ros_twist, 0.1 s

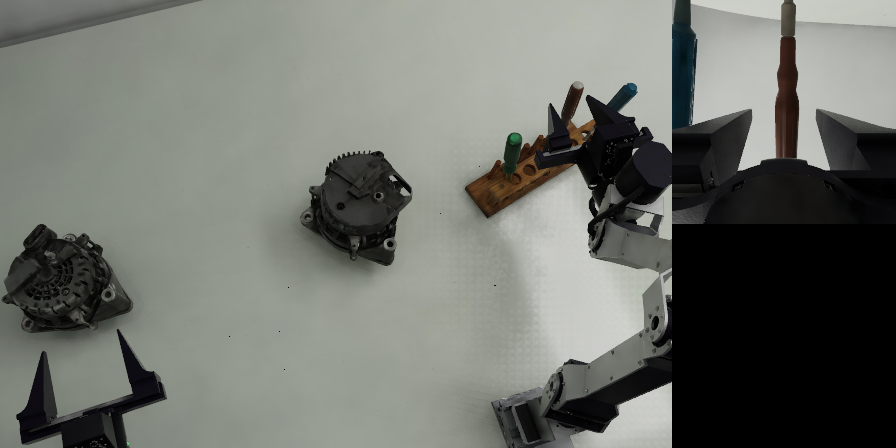R 411 -449 187, 98 -8 -17, 7 100 -7, 56. L 241 299 216, 100 6 -1, -6 99 12, 88. Camera 55 22 967, 33 -9 -94, -27 -96 0

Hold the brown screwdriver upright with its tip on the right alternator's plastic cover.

right_twist: {linear: {x: 0.000, y: 0.000, z: 0.000}, angular: {x: 0.00, y: 0.00, z: 0.00}}
right_gripper: {position: 0.056}
left_twist: {linear: {x: 0.000, y: 0.000, z: 0.000}, angular: {x: 0.00, y: 0.00, z: 0.00}}
left_gripper: {position: 0.088}
